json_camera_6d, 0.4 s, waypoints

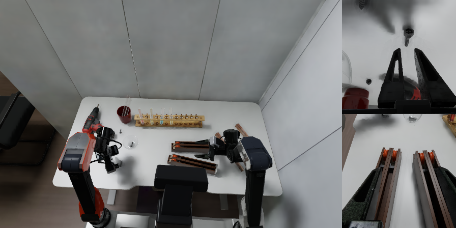R 133 179 999, -97 3 25, 12 -83 55, 64. L -330 223 1057, -8 39 92, -93 31 -21, 15. Camera 1042, 1 -56 -83
{"right": {"position": [0.133, 0.179, 0.999], "rotation": [-0.218, -0.558, -0.801, 0.116, -0.829, 0.547], "gripper": 0.064}, "left": {"position": [-0.330, 0.223, 1.057], "rotation": [0.366, 0.868, -0.335, -0.927, 0.310, -0.210], "gripper": 0.015}}

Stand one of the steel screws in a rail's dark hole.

{"right": {"position": [0.134, 0.180, 1.001], "rotation": [-0.224, -0.561, -0.797, 0.122, -0.828, 0.548], "gripper": 0.065}, "left": {"position": [-0.330, 0.238, 1.077], "rotation": [0.366, 0.865, -0.343, -0.927, 0.308, -0.212], "gripper": 0.016}}
